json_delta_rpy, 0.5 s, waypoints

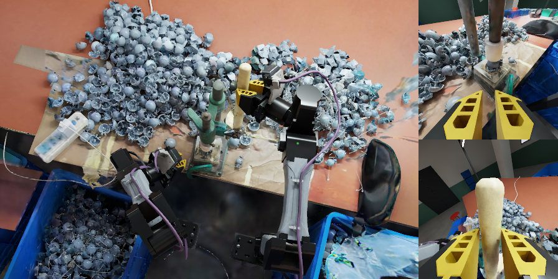R 351 15 376, 41 89 -19, 81 -45 -37, 28. L 209 160 83, 68 -62 -38, -67 -74 1, 15. Camera -111 -4 1378, 30 7 -95, 24 -97 0

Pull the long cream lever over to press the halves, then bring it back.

{"right": {"position": {"x": 60.7, "y": 4.5, "z": -40.0}, "rotation": {"roll": 0.7, "pitch": 25.8, "yaw": 1.2}, "grip": 0.23}, "left": {"position": {"x": -0.4, "y": 0.2, "z": 0.7}, "rotation": {"roll": -0.1, "pitch": 0.1, "yaw": 0.0}}}
